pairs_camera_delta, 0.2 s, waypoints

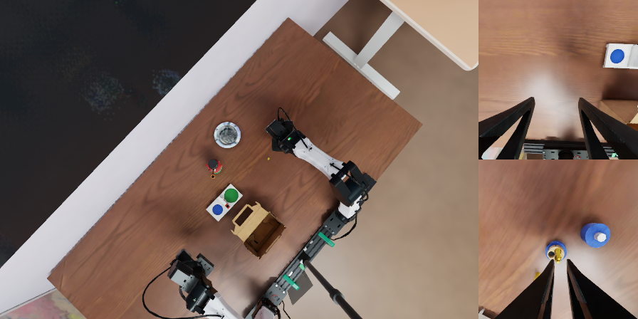R 184 -71 1303, 0 -6 100, 100 1 0, 19. L -160 390 1121, -18 -3 98, 67 -73 11, 62. Camera 1345, -1 -13 -99

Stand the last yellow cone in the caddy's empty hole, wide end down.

R: position x=-1 y=+1 z=+2 rotation rx=-0.1 ry=+0.2 rz=-0.1 grip=-1 | L: position x=+0 y=+0 z=+0 grip=-1
